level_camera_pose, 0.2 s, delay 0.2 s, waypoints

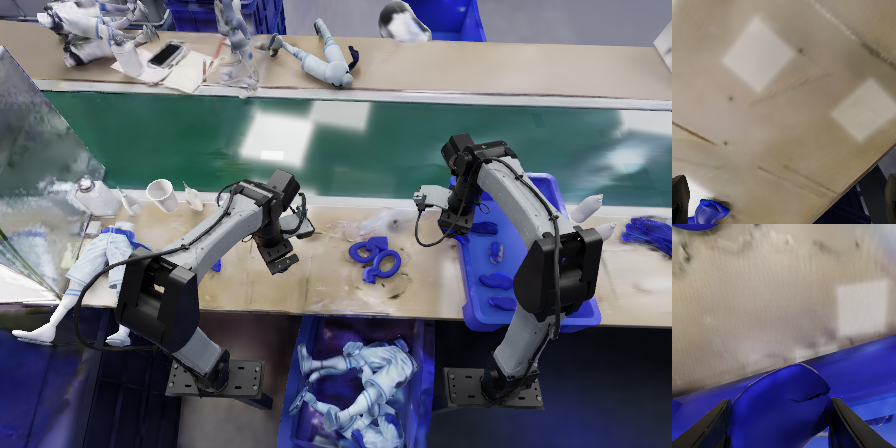R 282 776 440, 0 100 -3, 34 2 94, 48. L -139 806 384, -2 100 6, 52 6 -85, 97. Camera 922, 1 87 50, 100 -1 0
R570694360500600497534502594048 L465702346498600506552506415097

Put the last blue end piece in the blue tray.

R590691360501600499533501594004 L485702346496599511560511421093
